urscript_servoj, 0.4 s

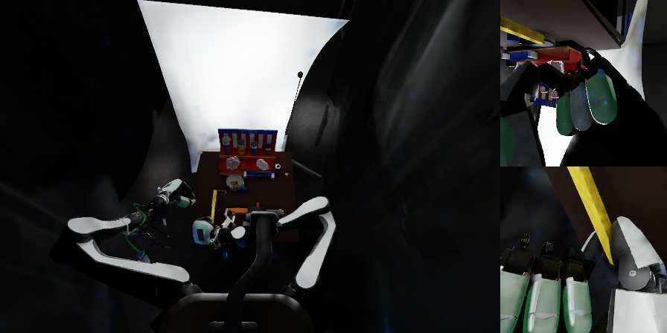R joints -29 -97 44 -98 -26 -24, 271 140 36, -4 1 -100, -6 -100 -1, 10, tips 47 89 65, 47 55 69, 21 76 6, 35 74 -11, 48 72 -25. L joints 55 -30 42 -39 -31 36, 376 214 105, 10 -91 -40, 95 21 -23, 0, tips 31 -83 69, 31 -56 70, 20 -73 13, 36 -71 1, 49 -73 -16. Camera -101 -20 1123, 54 0 -84, 0 -100 1
servoj([-0.5057, -1.6962, 0.7600, -1.7138, -0.4464, -0.4247]) # right
rq_move(229) # right
set_thumb([0.047, 0.089, 0.065]) # right
set_index([0.047, 0.055, 0.069]) # right
set_middle([0.021, 0.076, 0.006]) # right
set_ring([0.035, 0.074, -0.011]) # right
set_little([0.048, 0.072, -0.025]) # right
servoj([0.9666, -0.5298, 0.7350, -0.6867, -0.5359, 0.6277]) # left
rq_move(255) # left
set_thumb([0.031, -0.083, 0.069]) # left
set_index([0.031, -0.056, 0.070]) # left
set_middle([0.020, -0.073, 0.013]) # left
set_ring([0.036, -0.071, 0.001]) # left
set_little([0.049, -0.073, -0.016]) # left

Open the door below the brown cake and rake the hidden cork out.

servoj([-0.5497, -1.7230, 0.8002, -1.8038, -0.4249, -0.3652]) # right
rq_move(255) # right
set_thumb([0.048, 0.089, 0.064]) # right
set_thumb([0.031, -0.083, 0.068]) # left
